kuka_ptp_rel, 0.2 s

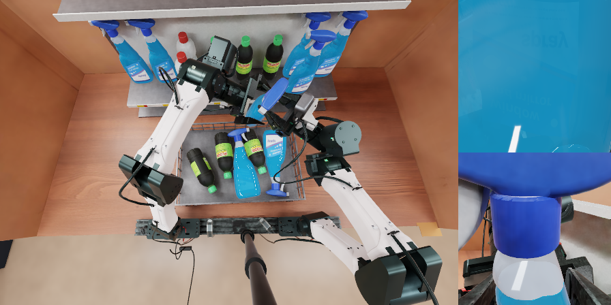R joints 11 69 41 46 -45 -1, 327 -70 391, 54 81 22, 78 -58 24, 46. L joints -27 116 123 -68 56 -103, 348 -77 322, -13 -87 -48, 90 -30 30, 92. Camera 64 27 792, 30 1 -95, -2 -100 -1

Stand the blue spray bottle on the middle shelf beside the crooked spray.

R: PTP_REL {A1 0.03, A2 0.05, A3 0.05, A4 -0.09, A5 0.06, A6 0.00}
R: GRIP(1.3)
L: PTP_REL {A1 0.04, A2 -0.06, A3 -0.05, A4 0.01, A5 0.08, A6 0.06}
L: GRIP(93.2)
